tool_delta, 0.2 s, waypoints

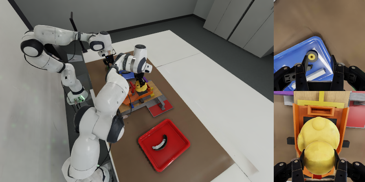R 20 717 627, -1 100 -1, 51 -1 -86, 57. L -252 755 878, 1 100 -3, -98 1 19, 52. Camera 951, 0 79 61, 100 0 0

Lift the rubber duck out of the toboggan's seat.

R504534478501501500460 L551463492505495515501
